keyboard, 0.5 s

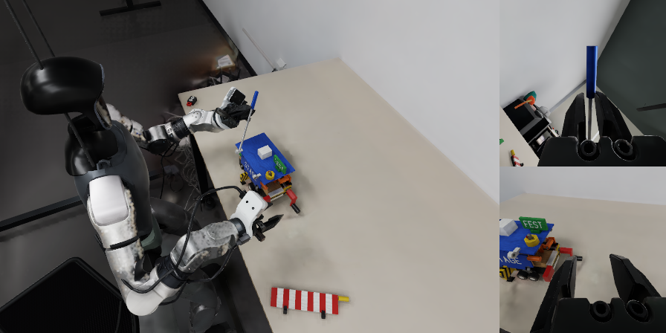R 60 632 385, 76 29 58, 61 -1 -79, 35. L 2 515 625, 66 -62 -43, -71 -70 -8, 9. Camera 792, 0 77 64, 100 0 0

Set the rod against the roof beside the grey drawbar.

L> r1 w3 k1 x9
